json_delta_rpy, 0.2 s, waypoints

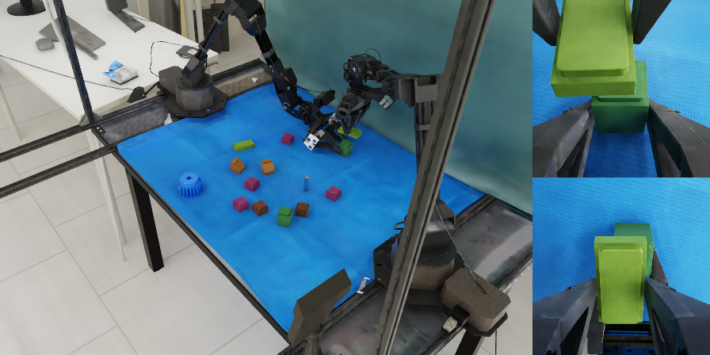R 223 -32 88, 0 0 -100, -96 -29 0, 31. L 210 -21 19, 24 -87 -42, -96 -27 0, 31. Camera -711 -804 891, 48 60 -64, 78 -63 0

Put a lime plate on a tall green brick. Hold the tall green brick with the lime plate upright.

{"right": {"position": {"x": 1.9, "y": 5.3, "z": -6.2}, "rotation": {"roll": 0.3, "pitch": -0.4, "yaw": -0.9}, "grip": 0.22}, "left": {"position": {"x": 0.4, "y": -3.3, "z": 0.7}, "rotation": {"roll": -0.3, "pitch": -0.3, "yaw": 0.0}, "grip": 0.22}}
